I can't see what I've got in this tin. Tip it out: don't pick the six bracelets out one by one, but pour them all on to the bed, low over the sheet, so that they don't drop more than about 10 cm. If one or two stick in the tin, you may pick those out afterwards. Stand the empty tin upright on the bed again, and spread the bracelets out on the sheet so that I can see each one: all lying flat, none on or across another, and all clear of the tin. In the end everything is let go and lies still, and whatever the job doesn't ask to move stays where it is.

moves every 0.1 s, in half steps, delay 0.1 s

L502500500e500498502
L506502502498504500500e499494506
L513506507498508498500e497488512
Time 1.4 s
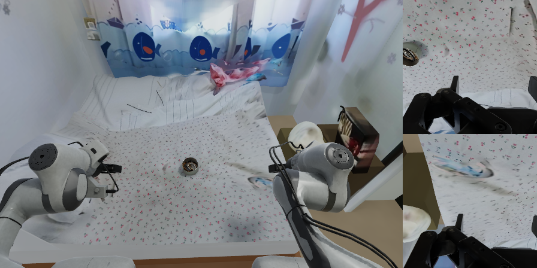C546 R586676374499588547400498501087e571630224 L407676373501588548400500502088e419631223

L523510512496514496500e496480520
L537512519495522494500e495470530
L546514526493528491500e493460540
L555514533493532489500e490452549
L565512542493536489500e489444561
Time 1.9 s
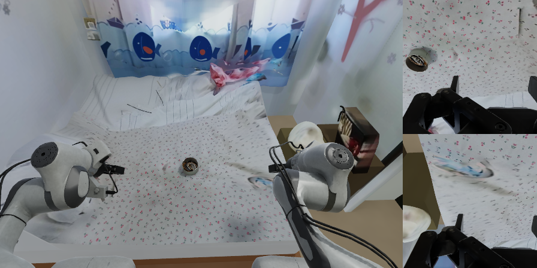C546 R586676374499588547400498501087e571630224 L412679374509589544401504513088e419627227

L572514546495540488500e488440571
L580516553495544486500e489436579
L583520557497546486500e490434590
L587522562497548484500e490432599
L591524566500548482500e491434608
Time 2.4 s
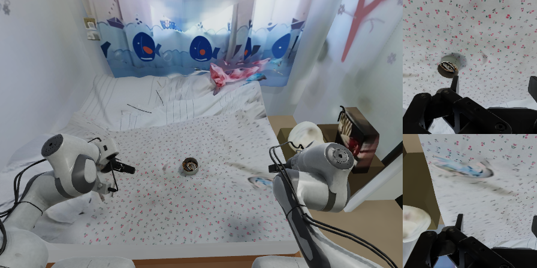C546 R586676374499588547400498501087e571630224 L425684380528589536409513538088e418618238

L595528568504548480500e494436616
L598530573506548478500e496440622
L600534575510548479500e499446628
L600538577512546477500e501452635
L602542579514544477500e504458639
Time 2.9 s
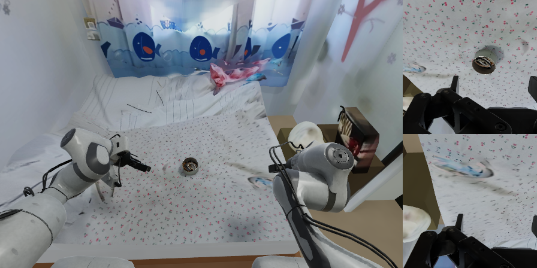C546 R586676374499588547400498501087e571630224 L440690389548583528425523562088e417610254

L600546581516540475500e506466643
L599550583520536476500e510474645
L597554583522534476500e514482646
L595560582524530478500e516490644
L591564582526526480500e520498642
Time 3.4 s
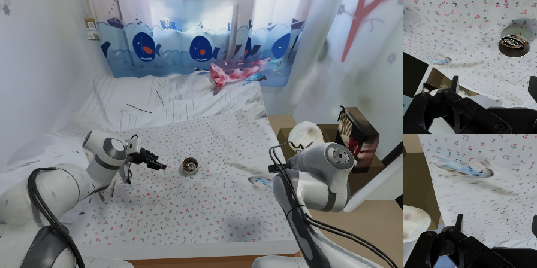C546 R586676374499588547400498501087e571630224 L460701401569569522448526582088e418604279

L590570580528522480500e522508640
L584574577528518482500e525514637
L580578573529514484500e525522631
L574582571529510488500e526528625
L569584566529508490500e528532617
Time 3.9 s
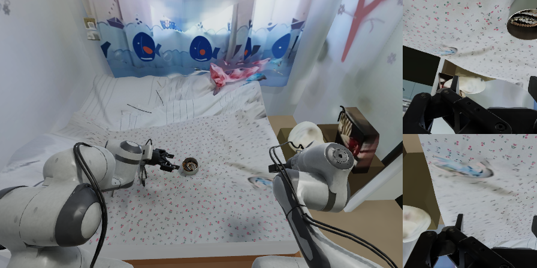C546 R586676374499588547400498501087e571630224 L475714412579556523461517591088e422606301

L563584562527506492500e529538611
L557584557527504494500e529540603
L548584554524500496500e528542595
L542582550524498498500e529542585
L536578543522498500500e528542577
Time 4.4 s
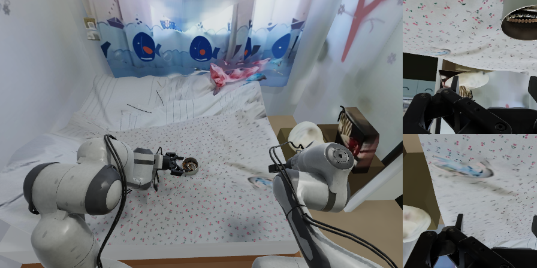C546 R586676374499588547400498501087e571630224 L484729418583549528465506593088e426611318

L533572537520498502500e524540566
L529564533518498504500e523538556
L526554528516496503500e520532546
L522544524512496503500e517528538
L518534520510496503500e514522527
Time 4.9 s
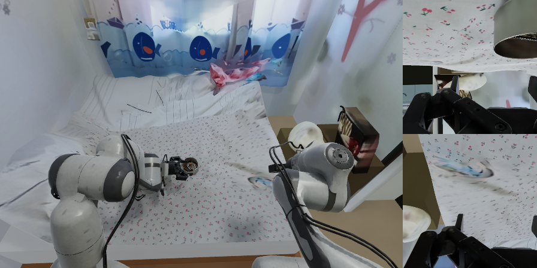C546 R586676374499588547400498501087e571630224 L489742423582545534464495593088e430618329

L515522515508498503500e510514519
L511510513506498502500e509508509
L509502511
L509498511
L507498509
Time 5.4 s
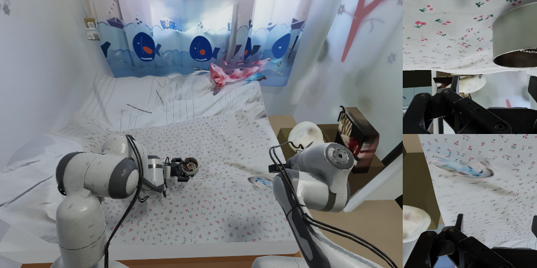C546 R586676374499588547400498501087e571630224 L490746424582545535464493593088e431621332

L505498508
L505500506
L504502504
hold
hold
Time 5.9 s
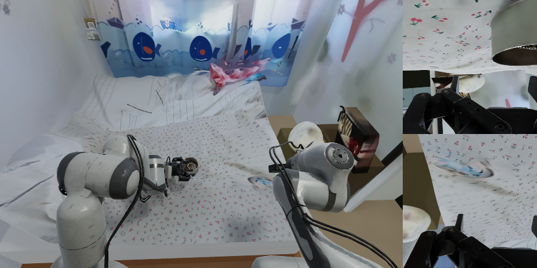C546 R586676374499588547400498501087e571630224 L491745425582545537463492593088e432621332

hold
hold
hold
hold
hold
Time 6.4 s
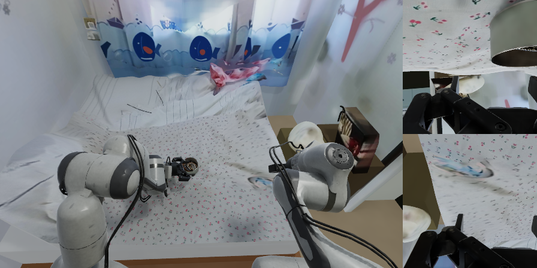C546 R586676374499588547400498501087e571630224 L491745425581545537463492592088e432621332

hold
L502502500500500500460
L504504502500500500460
L506508502500500500460
L506510504500500500460
L506512504500500500460
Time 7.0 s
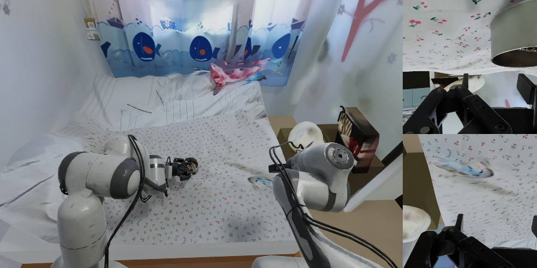C546 R586676374499588547400498501087e571630224 L491746425581545537463492592055e432621333

L505512506500500500470
L505512506500500502480
L507512507500500502490
L505518506
L506526504
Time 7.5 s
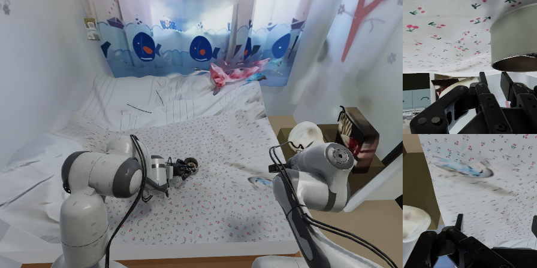C546 R586676374499588547400498501087e571630224 L492748426581545537463491593024e433623334

L504530504e521518516
L502530504e523520516
L504522504
L506514504
L504504502
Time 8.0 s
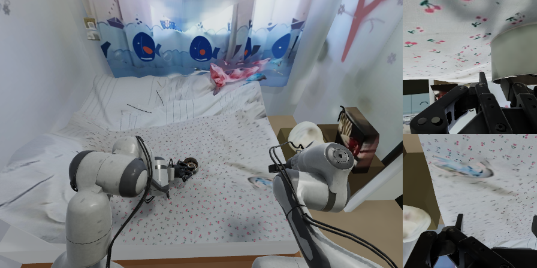C546 R586676374499588547400498501087e571630224 L492753426580547537463491592024e436625336

L502500502
L502496502501502494476
L502494500501502494476
L504494500501502494480
L502496498500502496490
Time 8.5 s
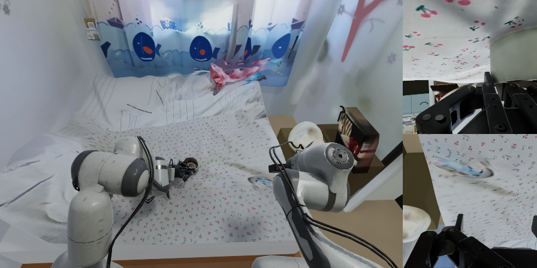C546 R586676374499588547400498501087e571630224 L492754427580547537463491592009e436626337

L502496498500500496493
L502498498500500498494
L502498498500500498494
hold
hold
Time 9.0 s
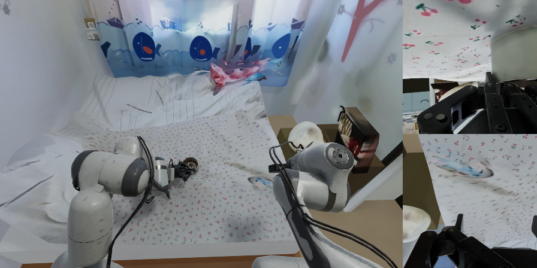C546 R586676374499588547400498501087e571630224 L493754427581546536463491593007e436626337

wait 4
L498492500
L498486500
L498474500
L498464498
L498450498
L498440498
L497448494e501470462
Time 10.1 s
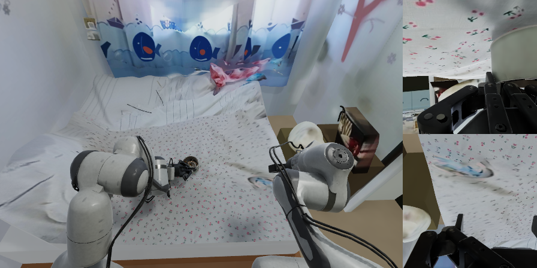C546 R586676374499588547400498501087e571630224 L493750428581544537463490592007e436625336

L495462490e503474468
L495476484494500501494
L498484482494502501494
L499486484494502501494
L499486486494502501494
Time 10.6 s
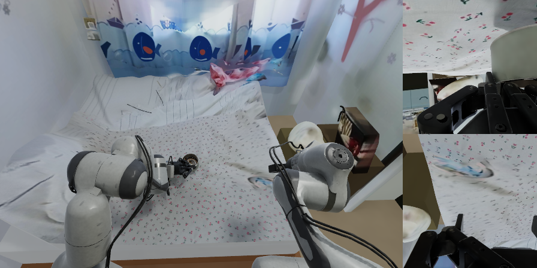C546 R586676374499588547400498501087e571630224 L493747428581544538462489592007e436623334

L499486486
L499488490
L499494494
hold
hold
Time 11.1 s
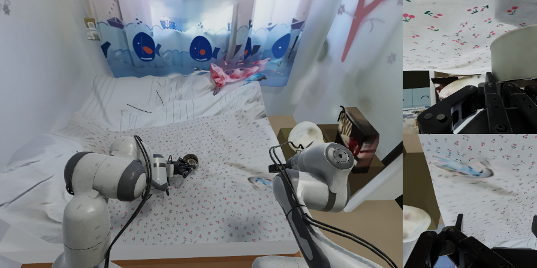C546 R586676374499588547400498501087e571630224 L493745426582545536463492593007e436621332

L500506502
L500506502
L500504504
L500504504
L500504504
L502504504
L502502504
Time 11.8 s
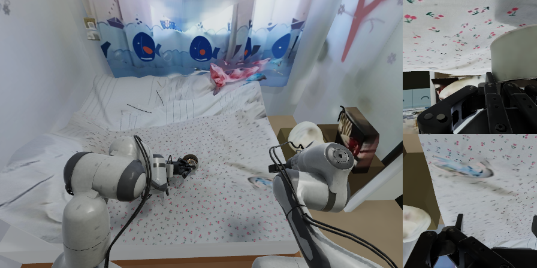C546 R586676374499588547400498501087e571630224 L493745427581546536463491593007e436621332

L502502504
L502502504
L502502504
L502502504
L502502504
L502502502
L502504502
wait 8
L505492488490498497494
L510486477480496494494
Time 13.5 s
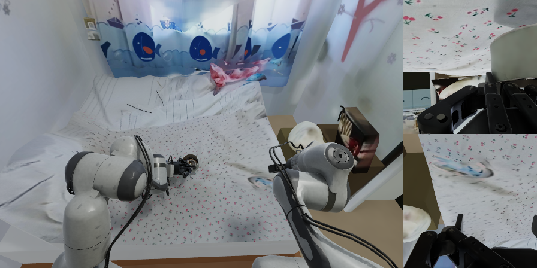C546 R586676374499588547400498501087e571630224 L493746427581546536463492593007e436621332

L517478459467496491494
L521468446459494488494
L522458436453494488494
L520454427449494488494
L519454423447492487494
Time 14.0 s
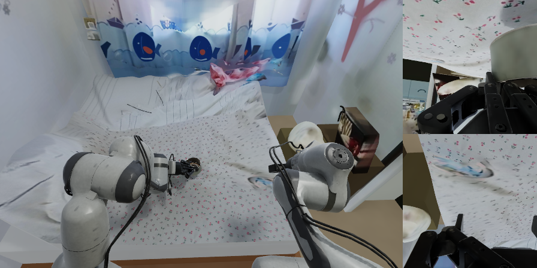C546 R586676374499588547400498501087e571630224 L497744421583548528461514591007e436620330

L517456423445492485494
L517456421445496481494
L517456419448500478494
L513458421448502474494
L508460424448504472494
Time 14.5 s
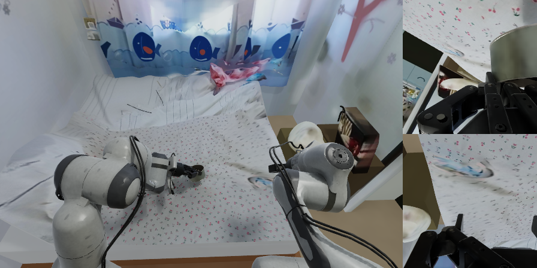C546 R586676374499588547400498501087e571630224 L503738409587547513462549579007e434617325

L502462432448504470494
L499464438448504470494
L497470446448506472494
L498476452448510474494
L495484461448512474494
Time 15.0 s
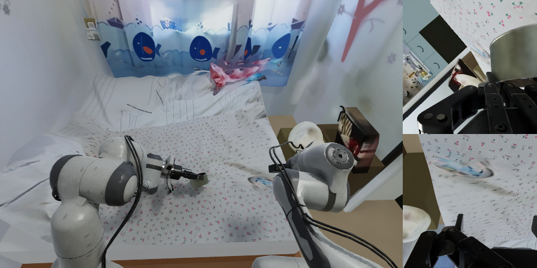C546 R586676374499588547400498501087e571630224 L504733400594535499473573562007e432617327

L494488473448514474494
L493492487448514474494
L494496498448516476494
L494500505445516481494
L493502511445518487494
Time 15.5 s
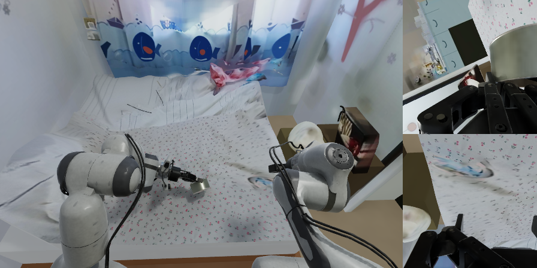C546 R586676374499588547400498501087e571630224 L503733395597518482489593534007e431624336

L494504518445520491494
L494504520446522493494
L494502522446520493494
L494504522448518496494
L494502520450512498494
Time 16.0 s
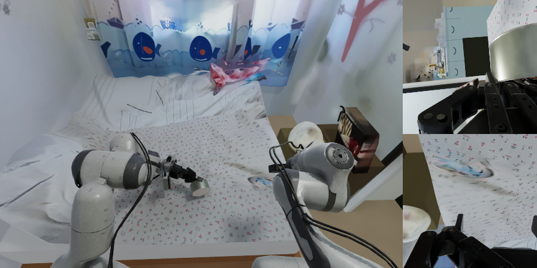C546 R586676374499588547400498501087e571630224 L503734398594510469492599506007e431633345

L496500518454508500494
L497496512456504500494
L497492508456504502494
L498492504456502500494
L500492502456502500494
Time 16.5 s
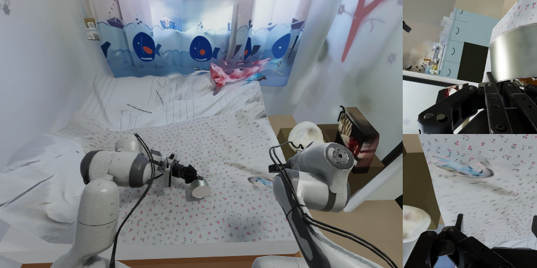C546 R586676374499588547400498501087e571630224 L504737401593505464486596476007e432641351

L500494498456500500494
L502494496456500498494
L502494494456500498494
L504492494456500496494
L505492492456498500494
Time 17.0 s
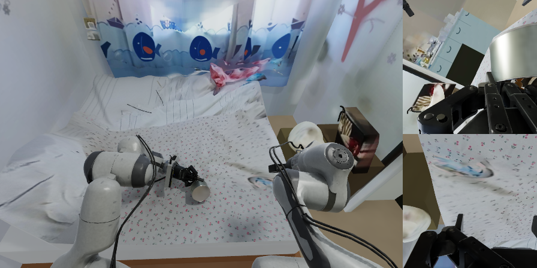C546 R586676374499588547400498501087e571630224 L505740399592501462480586453007e432644353

L505492492455496504494
L505490488457496512494
L507488483458496517494
L507486485469496513494
L506484480481494508494
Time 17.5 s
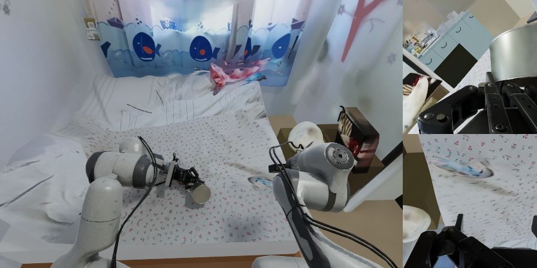C546 R586676374499588547400498501087e571630224 L506741397592499461472569433007e433645353

L504480478492494503494
L502478478496494502494
L502478478496492502494
L504476476496492500494
L504478478498492500494
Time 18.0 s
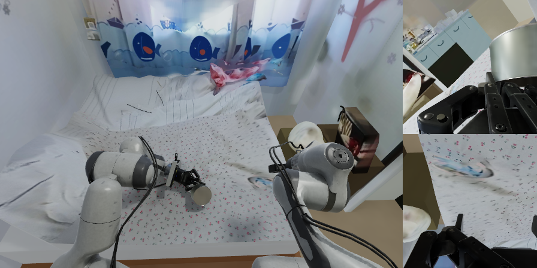C546 R586676374499588547400498501087e571630224 L507740393592500461471566431007e434643352

L503480484498492500494
L501482492500492500494
L500482496500492498494
L500482496500494498494
L500484496500494498494
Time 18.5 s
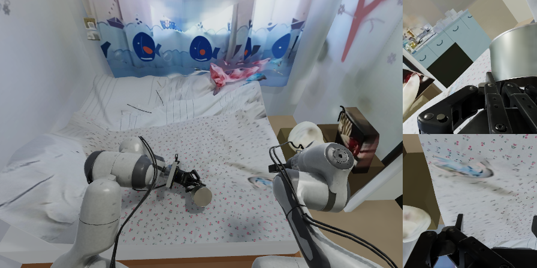C546 R586676374499588547400498501087e571630224 L508739392592500461471566430007e434641351

L498486496
L498490498
L498494498
hold
hold
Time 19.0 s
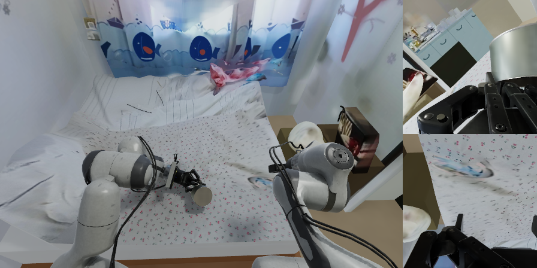C546 R586676374499588547400498501087e571630224 L507737391593500464473565429007e434639350

L500504500
L500504502
L500504502
L500492502515500493494
L500478502529500488494
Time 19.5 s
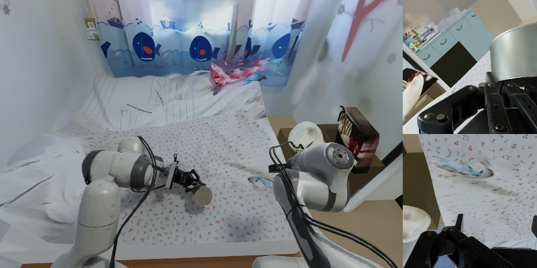C546 R586676374499588547400498501087e571630224 L507737391593500464473566430007e434639349

L500466502539500485494
L500454500544500482494
L500448498546500482494
L499448494546500480494
L499460494554500476494
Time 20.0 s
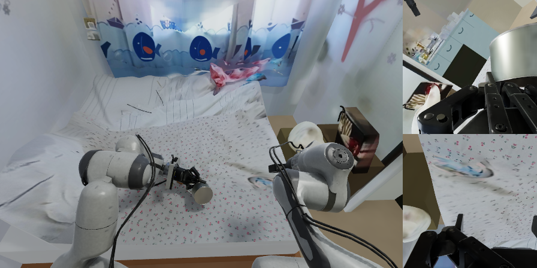C546 R586676374499588547400498501087e571630224 L508731393593501464481586452007e433636347

L499474492560502475494
L497486492575502468494
L497492492587502463494
L497494492596502460494
L497494494600504458494
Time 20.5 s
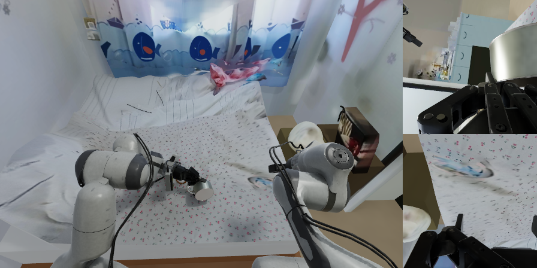C546 R586676374499588547400498501087e571630224 L508729392594501465497600494006e433633345

L497492494592504462494
L497492494583504467494
L480486496568510478494
L464482499559516489494
L440488503554520499494
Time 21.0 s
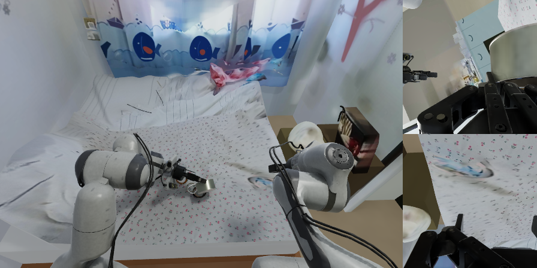C546 R586676374499588547400498501087e571630224 L507729392593502464518584551006e432632345

L423494510554520505494
L408508516551520508494
L400520518549520508494
L423520512536518507494
L425526512534518507494
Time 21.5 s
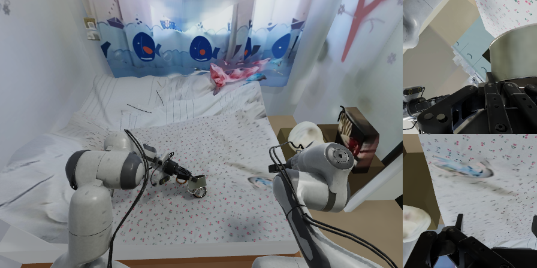C546 R586676374499588547400498501087e571630224 L493729395589517459521564574006e429629342

L421530513536518507494
L429528512532518507494
L421530513532518507494
L412532515536518507494
L421532513532516507494
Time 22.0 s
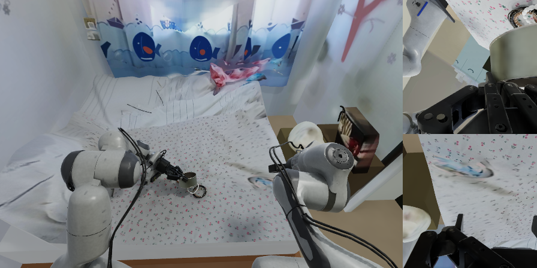C546 R586676374499588547400498501087e571630224 L480734397586529457526547584006e427629343

L416534515534518507494
L414538515536518507494
L427534512529516509494
L431536510529516509494
L439536509527516508494
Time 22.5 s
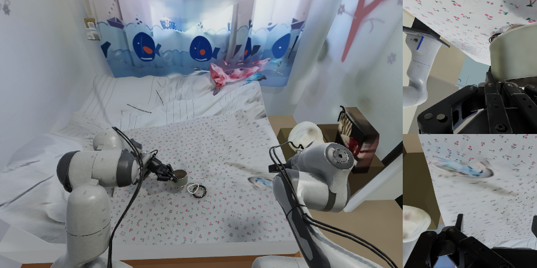C546 R586676374499588547400498501087e571630224 L467740400582541460531528591006e424629343

L443534507528516506494
L454528502520514506494
L460526501518512506494
L466526497516512505494
L470526495514512505494
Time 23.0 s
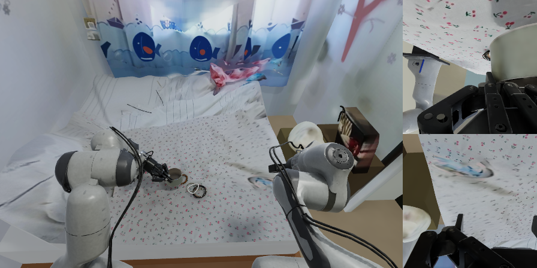C546 R586676374499588547400498501087e571630224 L461745403579549463535514593006e424629343

L473526492512510505494
L473526492510510505494
L473524492509510507494
L473524492509510507494
L477520492508508505494
